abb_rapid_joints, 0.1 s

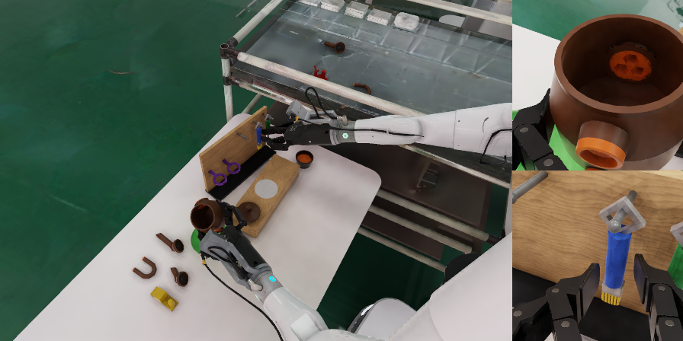R joints 38 -78 -27 61 -131 -3 57, 607 -93 136, 86 30 -41, 34 -94 1, 27. L joints -33 66 52 -32 -41 51 51, 538 222 131, 95 -23 -21, -8 -83 56, 86. Camera 135 486 928, 40 -46 -79, -75 -66 0
T_ROB_R: MoveAbsJ [37.7,-77.9,-26.7,61.4,-130.6,-3.3,56.9], vmax, fine, tool0;
T_ROB_R: g_MoveTo 27.5;
T_ROB_L: MoveAbsJ [-32.9,66.2,52.4,-32.4,-41.4,51.0,50.7], vmax, fine, tool0;
T_ROB_L: g_MoveTo 86.0;

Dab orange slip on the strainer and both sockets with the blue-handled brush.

T_ROB_R: MoveAbsJ [39.9,-77.7,-29.9,58.2,-129.1,-0.9,57.8], vmax, fine, tool0;
T_ROB_R: g_MoveTo 29.1;
T_ROB_L: g_MoveTo 80.8;
